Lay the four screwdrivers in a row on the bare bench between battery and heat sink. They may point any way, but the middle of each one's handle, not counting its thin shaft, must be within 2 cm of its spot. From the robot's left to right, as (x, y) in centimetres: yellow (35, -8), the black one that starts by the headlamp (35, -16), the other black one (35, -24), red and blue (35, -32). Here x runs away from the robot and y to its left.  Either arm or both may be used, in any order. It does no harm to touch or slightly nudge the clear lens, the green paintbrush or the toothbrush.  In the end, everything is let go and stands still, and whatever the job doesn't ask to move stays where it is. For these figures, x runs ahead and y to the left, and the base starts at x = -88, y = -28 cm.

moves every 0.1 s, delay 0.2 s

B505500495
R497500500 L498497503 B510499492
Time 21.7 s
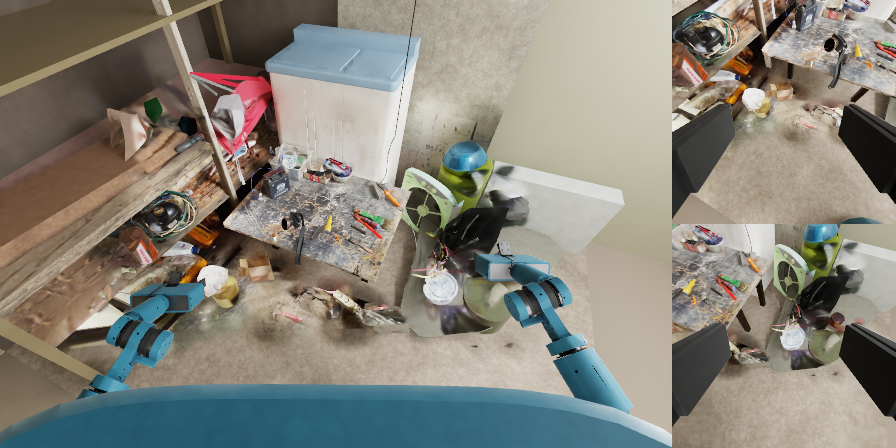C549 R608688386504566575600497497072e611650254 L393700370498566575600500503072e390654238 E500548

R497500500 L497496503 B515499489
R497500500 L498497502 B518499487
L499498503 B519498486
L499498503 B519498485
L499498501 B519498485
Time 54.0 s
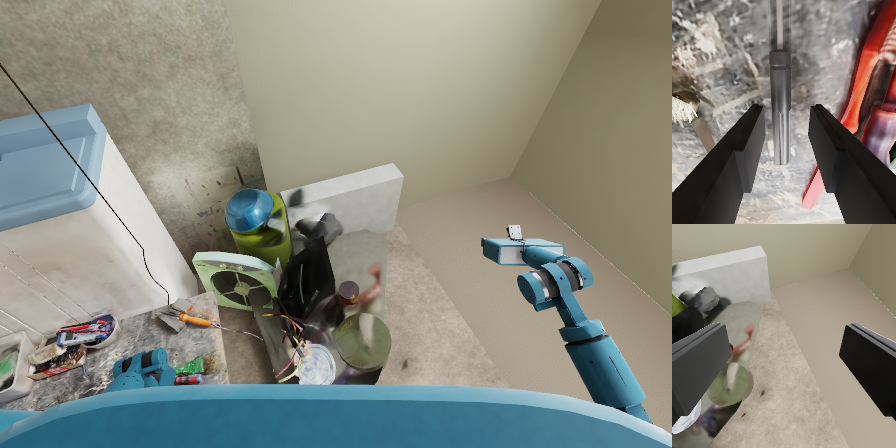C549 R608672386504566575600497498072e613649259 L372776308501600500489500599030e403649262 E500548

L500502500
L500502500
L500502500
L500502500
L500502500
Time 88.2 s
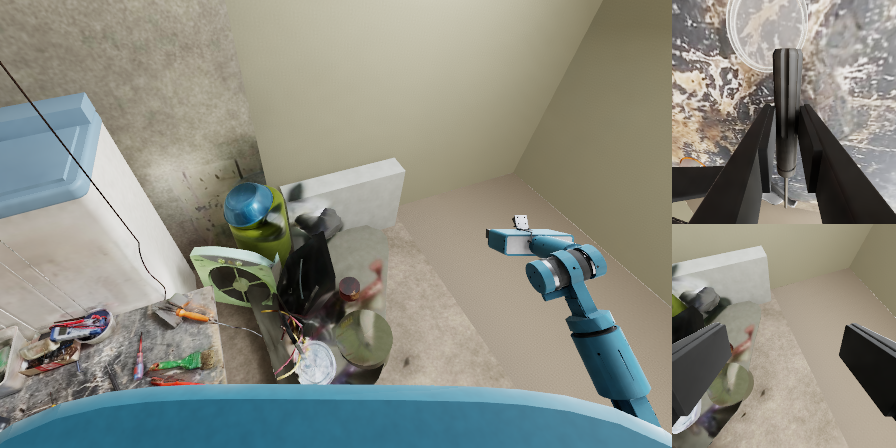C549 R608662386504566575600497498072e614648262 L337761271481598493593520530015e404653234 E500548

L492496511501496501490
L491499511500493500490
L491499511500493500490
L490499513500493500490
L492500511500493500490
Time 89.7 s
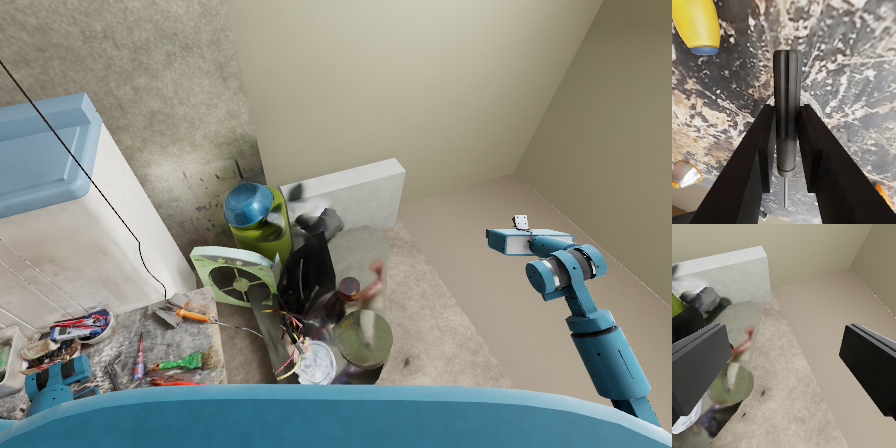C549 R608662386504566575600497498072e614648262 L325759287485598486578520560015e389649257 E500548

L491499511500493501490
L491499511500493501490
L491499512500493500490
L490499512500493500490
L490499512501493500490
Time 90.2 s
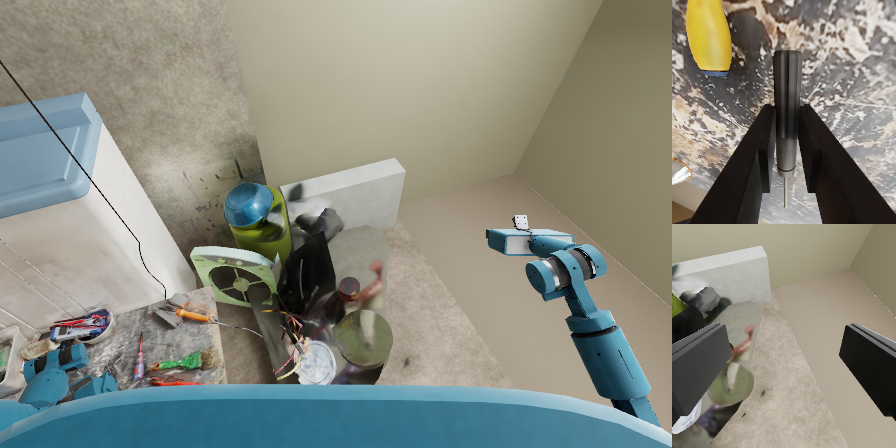C549 R608662386504566575600497498072e614648262 L320760292486598484568521570015e382645266 E500548

L491499511500493500490
L491499511500493500490
L490498512500493500490
L490498512500492500490
L489497512500493500490
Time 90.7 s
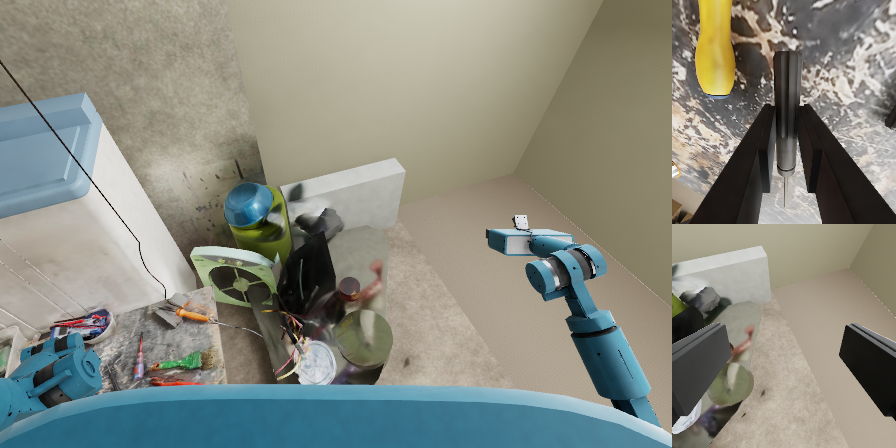C549 R608662386504566575600497498072e614648262 L316760298488598482558521579015e372638275 E500548

L492497506500497500490
L495503505
L495505505
Re501509507 L492503506e495505506
L495506507e498510504
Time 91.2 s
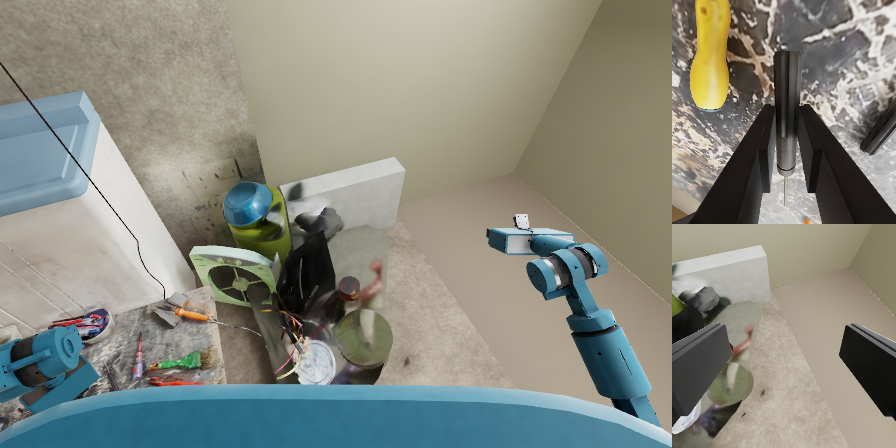C549 R608661385504566575600497497072e614647263 L313758302490598482552520583015e362629284 E500548

L496504504
R500498500 L498505504
R501496500 L498506502
R500496500 L498507502
R500496500 L497505501
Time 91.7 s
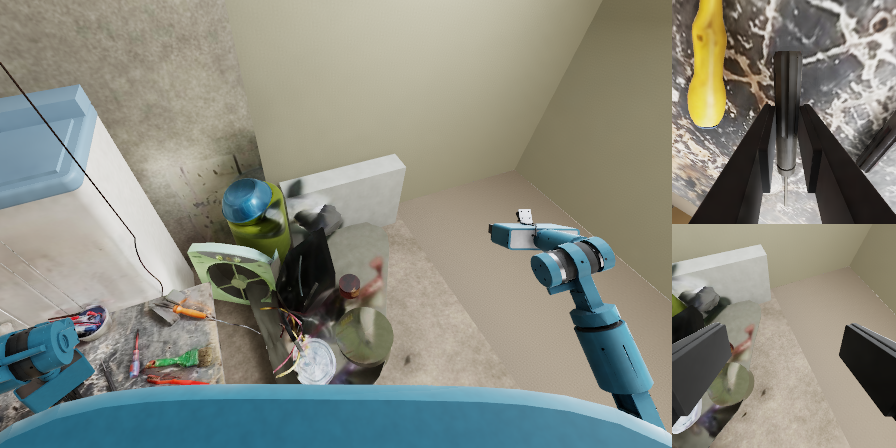C549 R608657385504566575600498497072e614647265 L311755305490598482552520583015e361627286 E500548

L498505502
R500497500 L498504502
L498505501
R500498500 L497504500
L499504501
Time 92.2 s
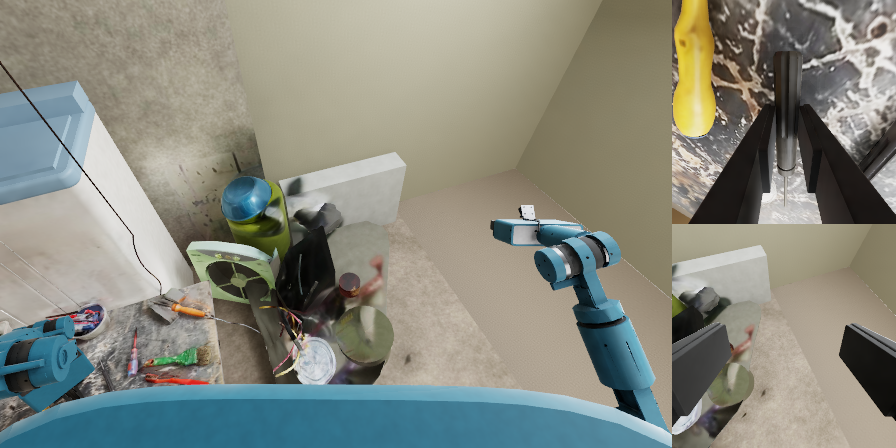C549 R608654386504566575600498497072e614646267 L310754306490598482552520583015e359627285 E500548

R500498499 L499503500
L499503499
L498503499
L498503499
L500503500
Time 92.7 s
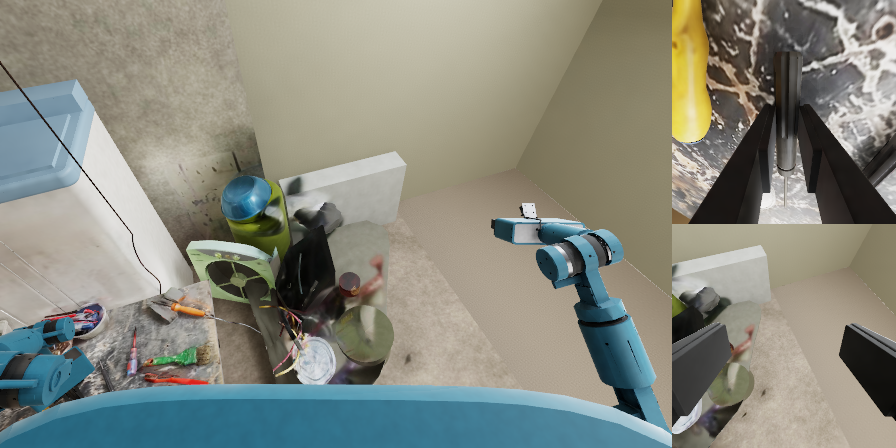C549 R608652385504566575600498497072e614646268 L310755306490598482552521583015e358627284 E500548

L500503500
L499503500
L499503499
L500503500
L500503500
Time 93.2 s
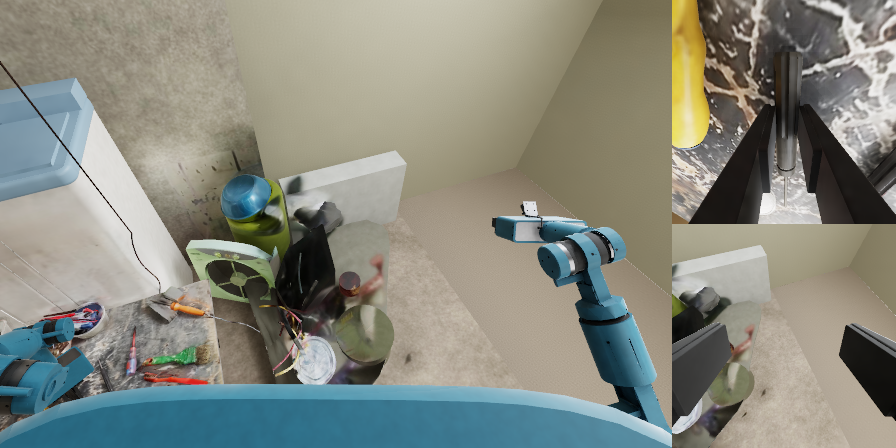C549 R608651385504566575600498497072e614645268 L309755306490598482552521583015e357627283 E500548

L499503499
L499502499
hold
hold
hold
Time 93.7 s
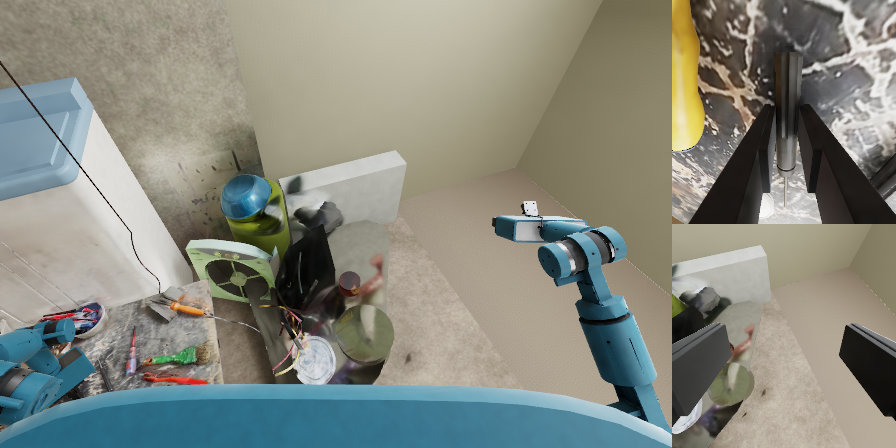C549 R608651385504566575600498497072e614645269 L310756306490598482552521583015e355627283 E500548

hold
hold
Le503503500
L500501500500500500524
L500500500500500500524
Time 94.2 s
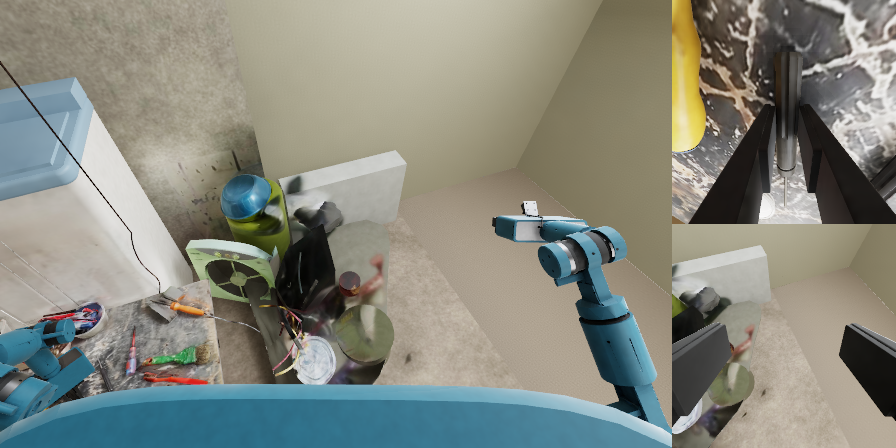C549 R608651385504566575600498497072e614645269 L309756306490598482552521583015e355627283 E500548

L500500500500500500517
hold
hold
hold
hold
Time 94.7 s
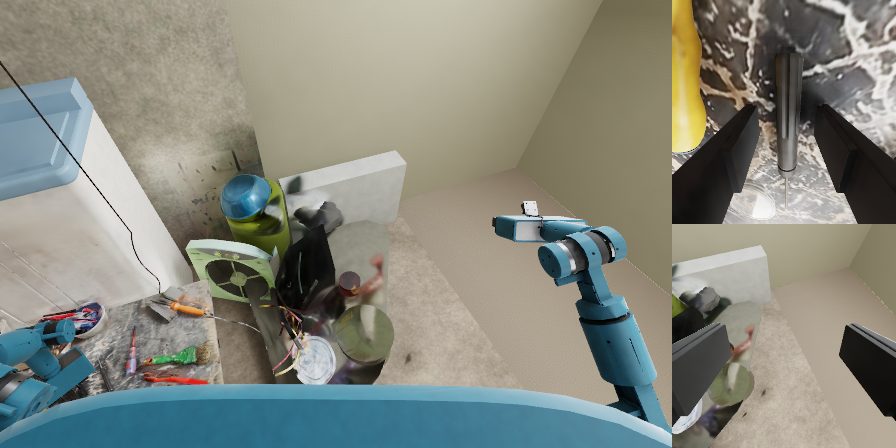C549 R608651385504566575600498497072e614645269 L309756306490598482552521583038e355627283 E500548

L501495501
L502489502
L502485502
L501485503
L501485502
